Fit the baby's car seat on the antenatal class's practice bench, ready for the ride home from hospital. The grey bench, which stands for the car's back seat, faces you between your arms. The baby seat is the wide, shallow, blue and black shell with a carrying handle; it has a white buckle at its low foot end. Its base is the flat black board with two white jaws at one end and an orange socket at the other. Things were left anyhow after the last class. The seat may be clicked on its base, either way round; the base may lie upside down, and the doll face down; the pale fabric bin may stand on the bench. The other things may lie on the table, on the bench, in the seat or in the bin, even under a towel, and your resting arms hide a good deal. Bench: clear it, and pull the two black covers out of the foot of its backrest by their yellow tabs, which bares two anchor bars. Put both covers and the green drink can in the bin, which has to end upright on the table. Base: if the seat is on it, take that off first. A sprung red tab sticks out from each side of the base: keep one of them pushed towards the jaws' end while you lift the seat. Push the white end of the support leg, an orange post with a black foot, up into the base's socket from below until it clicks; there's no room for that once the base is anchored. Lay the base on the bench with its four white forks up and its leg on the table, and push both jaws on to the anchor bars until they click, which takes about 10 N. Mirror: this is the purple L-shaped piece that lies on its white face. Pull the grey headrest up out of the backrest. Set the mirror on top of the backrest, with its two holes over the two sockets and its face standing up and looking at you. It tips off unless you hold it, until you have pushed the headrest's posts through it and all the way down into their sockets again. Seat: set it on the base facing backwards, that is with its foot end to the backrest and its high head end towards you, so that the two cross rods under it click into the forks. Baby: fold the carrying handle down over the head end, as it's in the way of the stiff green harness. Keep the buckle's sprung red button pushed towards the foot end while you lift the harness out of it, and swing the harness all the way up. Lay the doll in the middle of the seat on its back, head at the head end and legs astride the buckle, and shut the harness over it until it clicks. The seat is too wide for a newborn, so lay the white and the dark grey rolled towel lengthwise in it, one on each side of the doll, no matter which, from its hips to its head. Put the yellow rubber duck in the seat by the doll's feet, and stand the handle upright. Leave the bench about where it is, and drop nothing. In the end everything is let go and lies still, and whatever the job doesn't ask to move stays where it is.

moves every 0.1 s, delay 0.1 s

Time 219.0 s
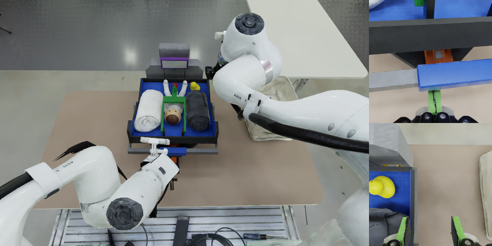C557 R538655403499592538600499504051e591595270 L485681329516574565599488489000e386597221

R532503499496498500500
R532505500496498501500
R532506501496498501500 L500492506
R532507502496498500500 L500484511
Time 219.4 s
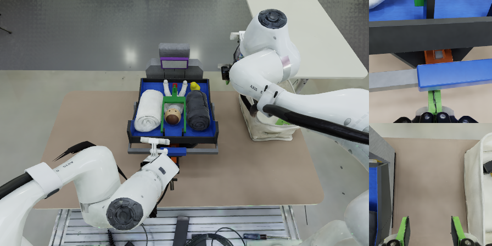C557 R552656403498594533600500507051e595595269 L485681330517574565599487489000e385597221

R527507502496498500500 L500472512498500500500
R524507502497499500500 L500465509497500500500
R519505503497499500500 L499463508
R519506503497499500500 L498466510498500500500
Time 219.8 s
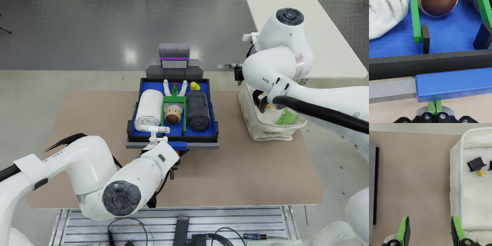C557 R563659404498596529600499509051e596595269 L486671333517575564599487489000e383597223

R521507504497499501500 L498469511497500501500
R520507504498499501500 L499469513497500501500
R510503502 L500470516497500501500
L501472517497500500500
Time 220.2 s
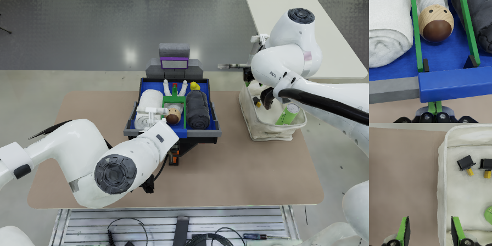C557 R572662406498597526600500510051e597595271 L485658337517577561599487490000e381596225

R497500500 L501473518497500500500
L501474520497500500500
L501475521497501500500
L501476522
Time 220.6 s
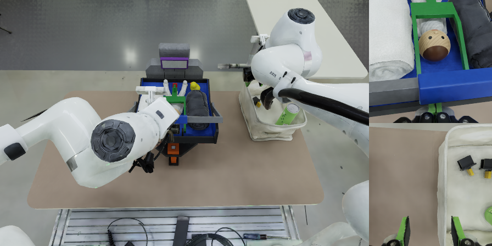C557 R571662406497597526599500510051e597595271 L485648345517580558599486491000e383595230

L501478523497500501500
L502479524497500500500
L502483519
L501485520498501500500
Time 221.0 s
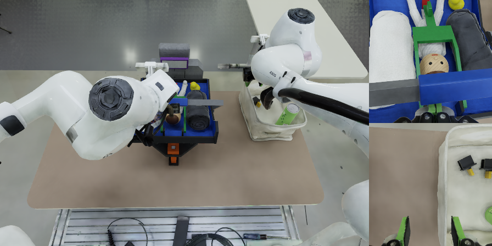C557 R571662406497597526600500510051e596595271 L485639355517582555599486491000e387593237

L501485522497501501500
L502481533496500500500
L502485531497500500500
L502491518
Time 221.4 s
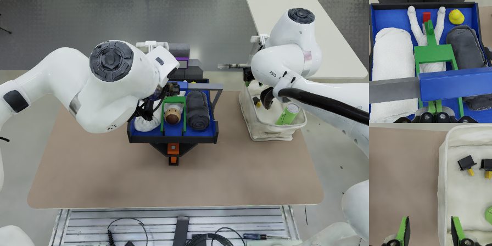C557 R571662406497597525599500510051e596595271 L485634365516584552599486492000e391592244

L501493514499501500500
L501493514
L501494516498500500500
L501495510
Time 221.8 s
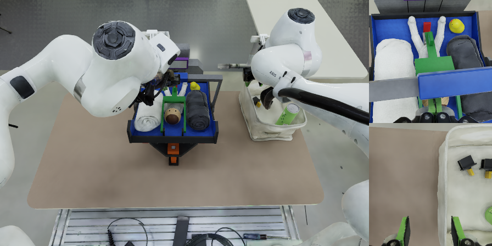C557 R571662406497597525599500510051e596595271 L485632372516585551599486492000e395592249

L501496506
L501496506
L501496508
L501496509
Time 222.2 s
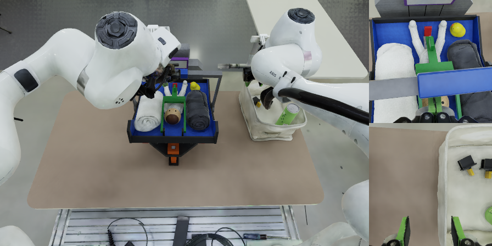C557 R571662406497597525599500510051e596595271 L485631375516585550599486493000e397592252

L501496508499501499500
L501496507
L500497505
L500497502
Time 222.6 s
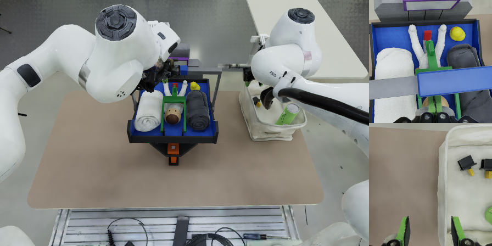C557 R571662406497597525599500510051e596595271 L485631378517586549599485492000e398592254

L500497499
L500497499
L500497499
L500497499
L500498499
hold
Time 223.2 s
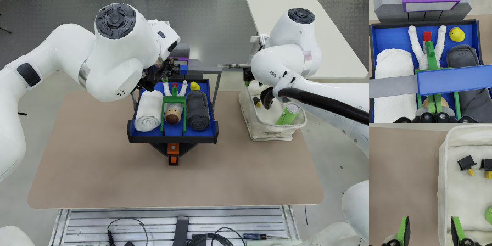C557 R571662406497597525599500510051e596595271 L485630378517586549599485492000e398592254

hold
hold
L496488490500500500529
L491477481500500500529
L487470473500500500540
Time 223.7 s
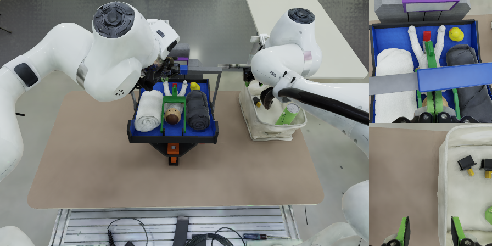C557 R571662406497597525599500510051e596595271 L484627376517585549599485492007e397592253

L488475473499500501540
L491478476499500500540
L491477476499500500540
L494486484499500500540
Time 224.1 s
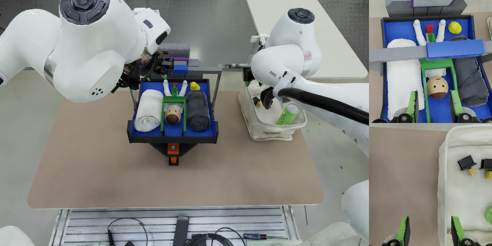C557 R571662406497597525599500510051e596595271 L480615366517585549598485492044e393592247

L499498494499500501539
L503506502499500500529
L502504502500500500520
L500500499500500500511
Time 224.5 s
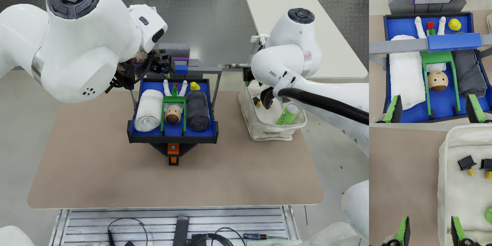C557 R571662406497597525599500510051e596595271 L479613363517586549599485492080e392592245

hold
L500502499
hold
hold
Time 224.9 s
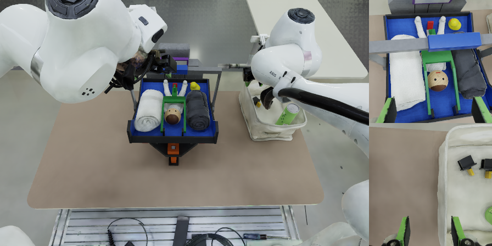C557 R571662406497597525599500510051e596595271 L479613363517586549599485491087e391592245

hold
hold
hold
hold
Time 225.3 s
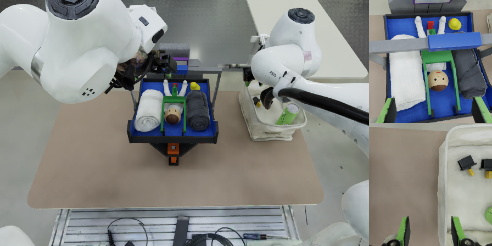C557 R571662406497597525599500510051e596595271 L479613363517586549599485492087e391592245

hold
hold
hold
hold
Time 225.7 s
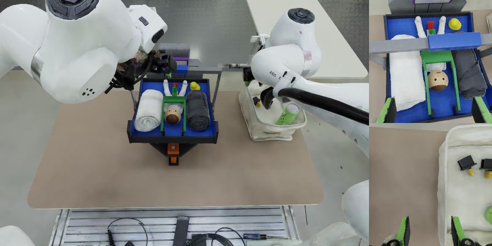C557 R571662406497597525599500510051e596595271 L479613363517586549599485492087e391592245

hold
hold
hold
hold
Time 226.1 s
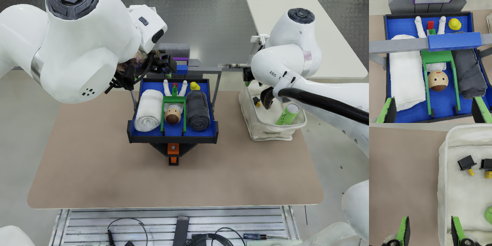C557 R571662406497597525599500510051e596595271 L479613363517586549599485492087e391592245

done
